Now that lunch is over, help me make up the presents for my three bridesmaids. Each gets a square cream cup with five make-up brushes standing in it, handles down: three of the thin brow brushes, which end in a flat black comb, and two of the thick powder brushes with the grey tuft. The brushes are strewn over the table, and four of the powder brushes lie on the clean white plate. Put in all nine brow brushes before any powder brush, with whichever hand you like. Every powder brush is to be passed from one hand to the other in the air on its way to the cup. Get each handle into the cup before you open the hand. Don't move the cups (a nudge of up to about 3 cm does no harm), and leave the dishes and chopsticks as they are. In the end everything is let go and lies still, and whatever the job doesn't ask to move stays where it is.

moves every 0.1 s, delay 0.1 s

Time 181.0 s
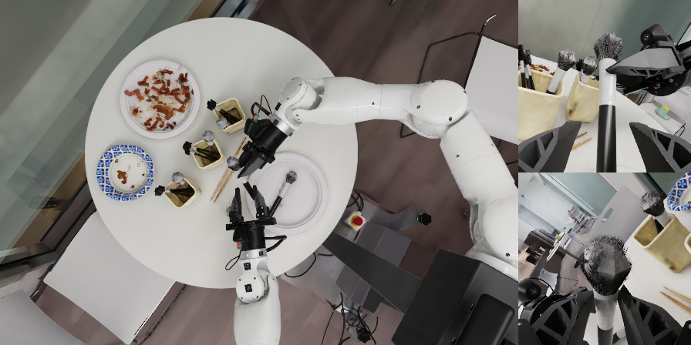C586 R485730264436525427467577555018e602685299 L492736255486516598589459520042e506676128

R505496502503502501490 L505490475499503501500
R509491503506504502490 L510495477498505503500
R512484512508505505490 L515505483496508505500
R513481520510506506490 L518511489495511507500
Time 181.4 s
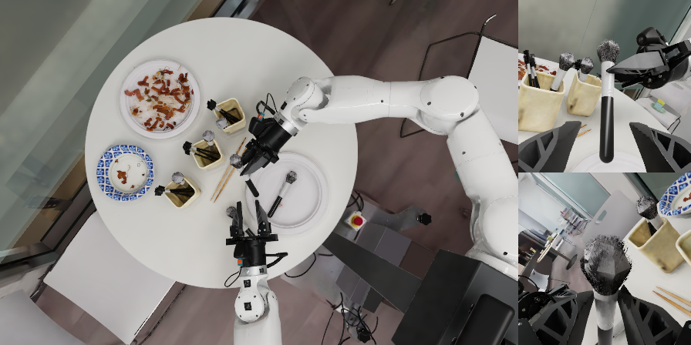C586 R488728267431528433468571563018e608683301 L495735246492519598592464515042e508672121

R509484530511507506490 L516514493494512507500
R504486530510506506490 L511514495494512507500
R501490524508505504490 L508509498495509506500e500500501
R499491526508505504490 L508509498495509506500e500501501
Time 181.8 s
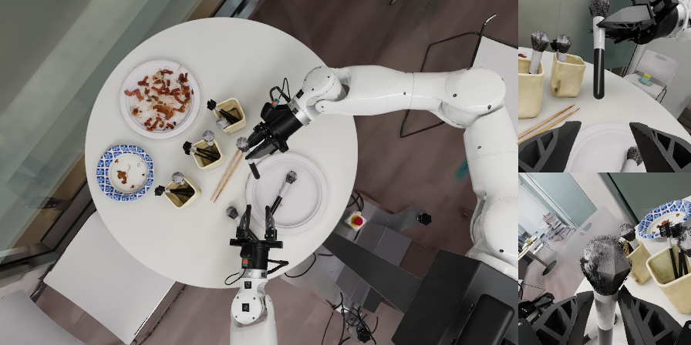C586 R491723280423532445470559575018e617679304 L502740244506528596596473501042e507670121

R497491531509505505490 L509510498495510507500
R497492528508505504490e506502500 L507509499496508506500
R495492529509506504490e506503500 L507509499496509506500
R494492531509507505490 L509512499494511507500
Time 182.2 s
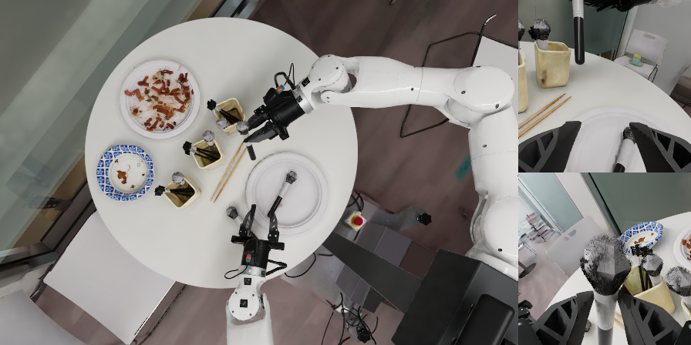C586 R489720291418534454472547584018e619678304 L506744243517535592598481489042e507669123

R495492528508506504490 L506509500495509506500
R493492528508505504490 L506507500496510506494
R490489531510506505490 L506510499495511507494
R492491527508506504490 L504508500496509506500
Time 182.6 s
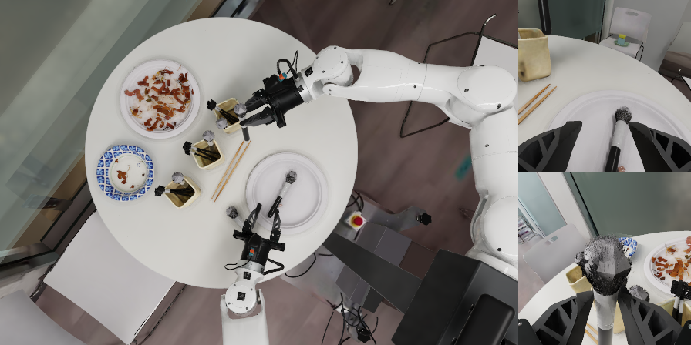C586 R486717304412533467478533592018e619678304 L509749243527544586596489475037e505668128

R490489525508506505490 L505508499495510507500
R488488526510506505490 L506510499494511508500
R491490519508505504490 L503506500496508506500
R492491515507505504490 L503507499496507505500
